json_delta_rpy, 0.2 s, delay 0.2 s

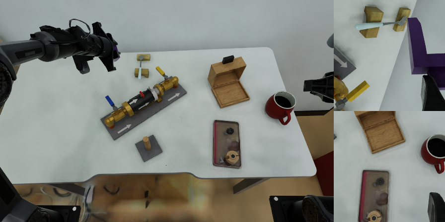R 230 -312 365, 55 -1 -83, -8 -100 -4, 12. L 509 176 230, 64 -21 -74, 77 25 59, 25. Camera -10 0 728, 48 2 -87, -3 -100 -3

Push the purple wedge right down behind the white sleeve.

{"right": {"grip": 0.11}, "left": {"position": {"x": -21.5, "y": -36.2, "z": -16.3}, "rotation": {"roll": -8.1, "pitch": 8.7, "yaw": 2.3}, "grip": 0.00}}
